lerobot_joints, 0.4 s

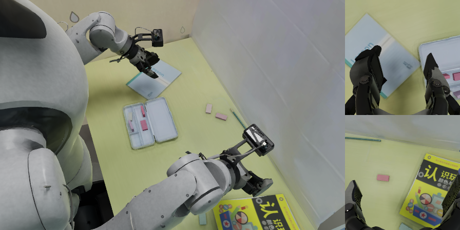R joints -88 -78 92 -126 -77 -3 65, 457 -243 206, 79 12 -60, 16 -99 1, 121. L joints 100 -90 -102 -127 75 -26 -71, 367 258 135, 60 -19 -77, -30 -96 1, 58. Camera 149 -425 859, 23 53 -82, 92 -39 0
{"right_j1.pos": -88.3, "right_j2.pos": -78.3, "right_j3.pos": 92.0, "right_j4.pos": -125.8, "right_j5.pos": -76.9, "right_j6.pos": -2.9, "right_j7.pos": 64.8, "right_grip.pos": 100, "left_j1.pos": 99.8, "left_j2.pos": -90.3, "left_j3.pos": -102.3, "left_j4.pos": -126.7, "left_j5.pos": 74.7, "left_j6.pos": -26.5, "left_j7.pos": -71.1, "left_grip.pos": 48}

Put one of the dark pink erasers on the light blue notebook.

{"right_j1.pos": -88.3, "right_j2.pos": -78.3, "right_j3.pos": 92.0, "right_j4.pos": -125.8, "right_j5.pos": -76.9, "right_j6.pos": -2.9, "right_j7.pos": 64.8, "right_grip.pos": 100, "left_j1.pos": 105.3, "left_j2.pos": -91.9, "left_j3.pos": -94.6, "left_j4.pos": -127.8, "left_j5.pos": 82.3, "left_j6.pos": -23.1, "left_j7.pos": -71.0, "left_grip.pos": 47}
